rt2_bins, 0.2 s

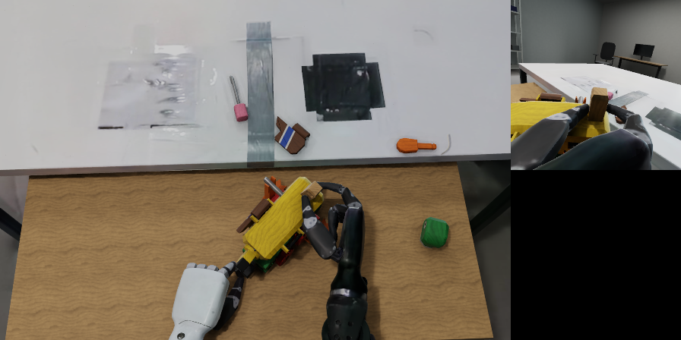R 468 -91 84, 68 73 0, 73 -67 15, 20, tips 0 105 168, 1 144 186, -13 98 116, -31 103 119, -51 105 116. L 361 14 -45, 49 -71 -50, 77 7 64, 0, tips 37 100 170, 37 122 179, 37 94 119, 53 96 115, 70 102 112. Camera 126 -17 905, 42 2 -91, 4 -100 0

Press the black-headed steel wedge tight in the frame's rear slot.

0 128 128 128 128 128 128 255 128 128 128 128 128 128 128 128 128 128 128 128 128 128 128 128 129 128 128 128 128 255 128 128 128 128 128 128 128 128 128 128 128 128 128 128 128
